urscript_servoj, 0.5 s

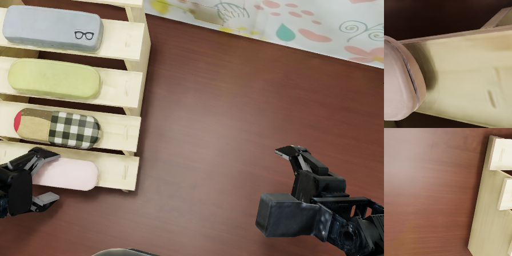R joints 1 -56 44 -145 23 44 43, 295 -93 207, 33 52 -79, 90 7 42, 80. L joints 48 23 20 -107 141 28 40, 209 307 67, 49 -44 -75, 86 12 50, 81. Camera 163 16 932, 23 6 -97, 26 -96 0
servoj([0.0151, -0.9783, 0.7651, -2.5358, 0.4037, 0.7742, 0.7457]) # right
rq_move(64) # right
servoj([0.8405, 0.3966, 0.3534, -1.8661, 2.4530, 0.4963, 0.7007]) # left
rq_move(61) # left

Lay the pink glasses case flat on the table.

servoj([0.8184, 0.4264, 0.3599, -1.8965, 2.5272, 0.4214, 0.8346]) # left
rq_move(98) # left
